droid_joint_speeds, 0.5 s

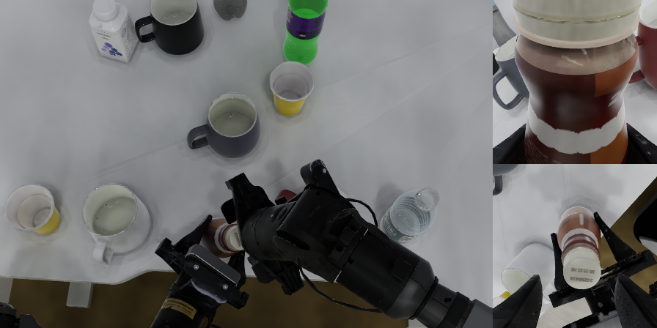R joints 60 86 -78 -1 66 113, 188 -13 203, 19 30 -94, -79 -52 -32, 51. L joints -84 102 -30 -75 -61 49, 214 25 79, 87 -30 -38, -44 -82 -37, 57. Camera 20 -22 891, 36 2 -93, 6 -100 0

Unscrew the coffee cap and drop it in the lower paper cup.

[0.00, 0.06, 0.07, 0.00, -0.11, 0.00, 0.50, 0.00, 0.00, 0.00, 0.00, 0.00, 0.00, 0.84]
